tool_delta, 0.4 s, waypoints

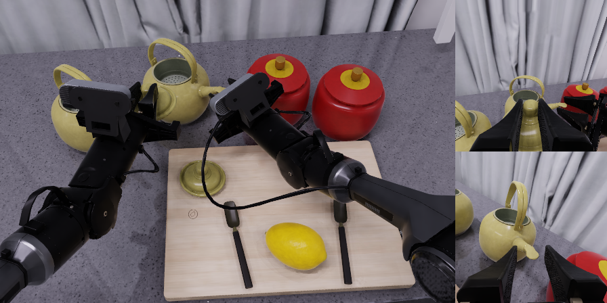R -6 535 528, -55 21 81, 77 -25 59, 37. L -123 448 446, 21 9 97, 98 -3 -21, 19. Camera 641, 0 80 60, 100 0 0

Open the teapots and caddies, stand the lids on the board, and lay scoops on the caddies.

R515534427497484509501 L422570408471491505495
